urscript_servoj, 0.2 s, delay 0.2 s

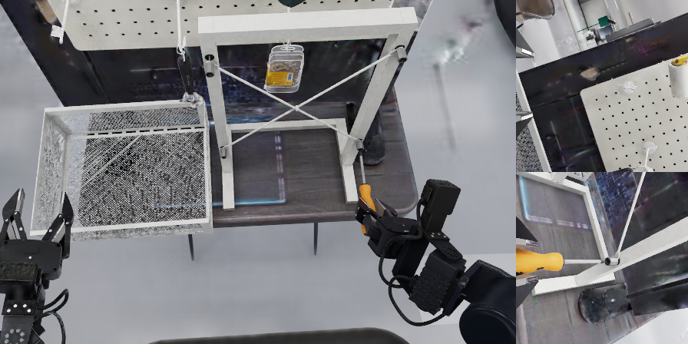R joints -2 -62 49 -116 -80 -5 -32, 402 -218 144, 76 23 -61, 1 -94 -34, 28. L joints 35 66 -16 -121 23 -16 47, 390 327 280, 100 2 -1, 1 -94 -34, 54. Camera 137 0 925, 41 -1 -91, -3 -100 0
servoj([-0.0266, -1.0884, 0.8496, -2.0332, -1.4049, -0.0925, -0.5582]) # right
rq_move(187) # right
servoj([0.6127, 1.1498, -0.2772, -2.1055, 0.3993, -0.2747, 0.8142]) # left
rq_move(126) # left

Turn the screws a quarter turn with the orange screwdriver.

servoj([-0.0352, -1.0838, 0.8474, -2.0270, -1.4079, -0.0856, -0.5559]) # right
rq_move(255) # right
rq_move(124) # left
